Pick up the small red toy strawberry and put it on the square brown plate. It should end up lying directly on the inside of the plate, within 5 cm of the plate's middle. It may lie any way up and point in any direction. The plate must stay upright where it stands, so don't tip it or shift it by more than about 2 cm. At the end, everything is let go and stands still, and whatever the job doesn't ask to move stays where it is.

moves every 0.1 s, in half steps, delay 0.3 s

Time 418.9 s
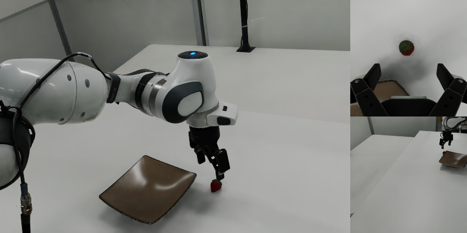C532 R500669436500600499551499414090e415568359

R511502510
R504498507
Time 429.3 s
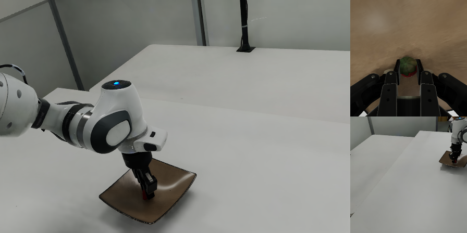C532 R454677432500600500551500414028e392554347

R496498498
R496498498
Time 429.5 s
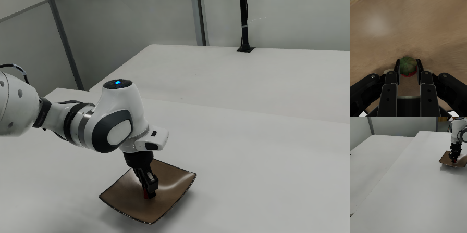C532 R454677432500600500551500414028e392554348

R496498498
R498498497
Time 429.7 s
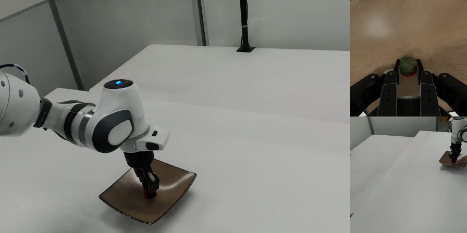C532 R454677432500600500551500414028e392554348

R498498497
hold
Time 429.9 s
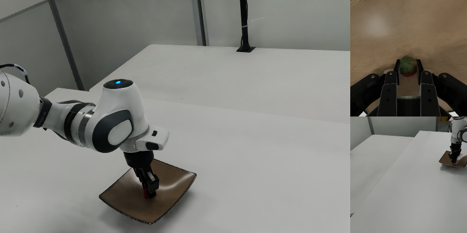C532 R454677432500600500552500414028e392554348

hold
hold
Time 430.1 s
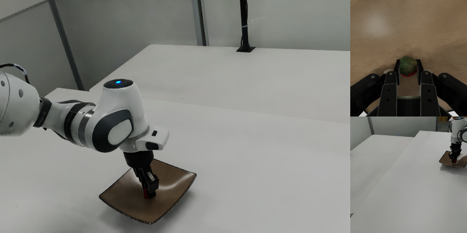C532 R454677432499600500552500414028e392554348

R499498498502502499540
R499498498502502499540
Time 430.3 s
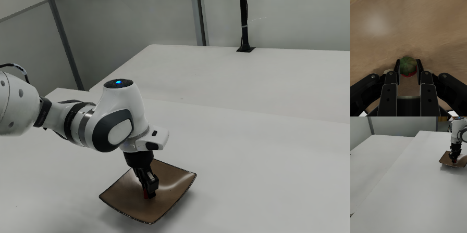C532 R454677432499600499552500414028e392554348

R499498498501502497540
R501496497501500497540
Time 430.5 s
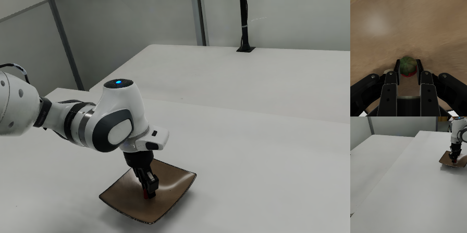C532 R454677432499600499552500414028e392554348

R501486497501500497540
R501474497501500497528
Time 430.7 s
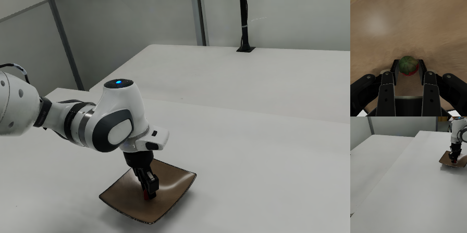C532 R454677432499600500552500414049e392554348

R501440497499500498516
R498410497
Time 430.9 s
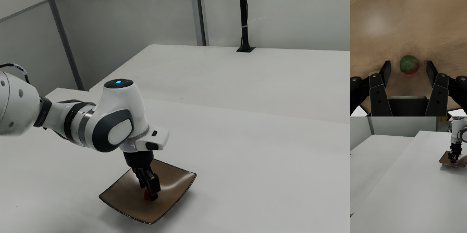C532 R454677432499600500552500414068e392554348

R498386497
R496376498
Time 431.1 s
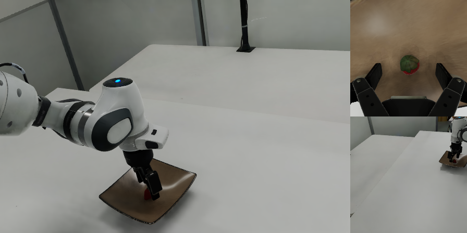C532 R454675432500600500552500414089e391554347

R496398498
R496426498
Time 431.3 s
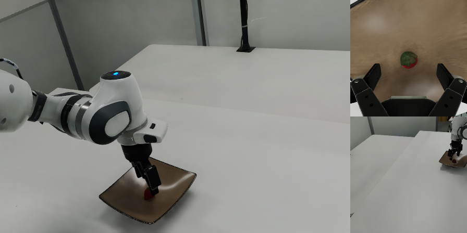C532 R454670432500600499551500414090e389553345

R497462499
R497488499
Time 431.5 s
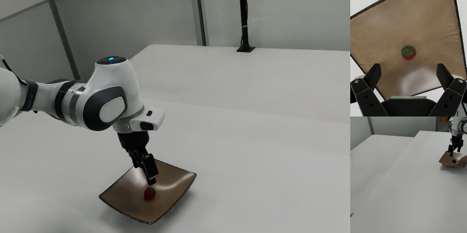C532 R454660432500600499551499414090e387552343

hold
R498506501
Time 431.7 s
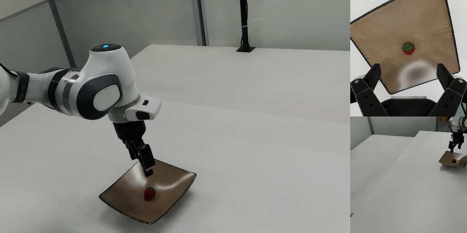C532 R454653432501600500551499414090e384552340

R499504503
R501504502
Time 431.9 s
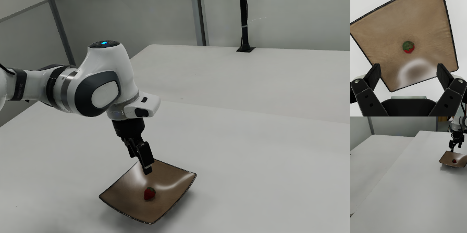C532 R454653432501600500551499414090e384551340

R501504502
R501504502
R502504503
R502502503
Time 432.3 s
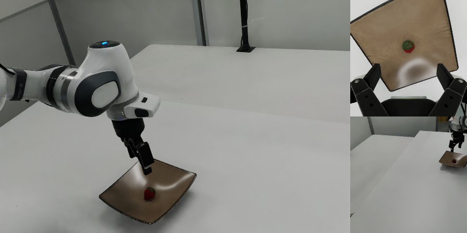C532 R454653432500600499551499414090e384551340

R502500503
hold
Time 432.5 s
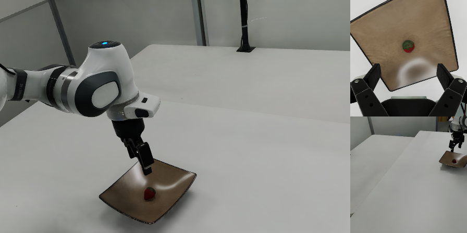C532 R454653432500600499552499414090e384551340

hold
hold
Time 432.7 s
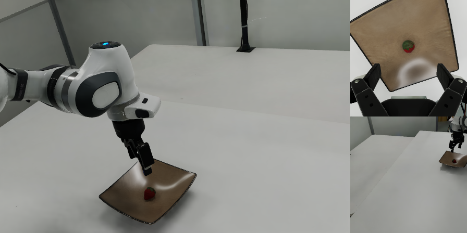C532 R454653432500600499552499414090e384552341

hold
hold
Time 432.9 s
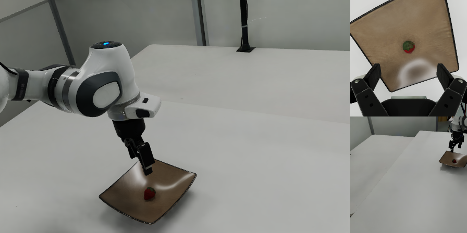C532 R454653432500600499552499414090e384552341

hold
hold
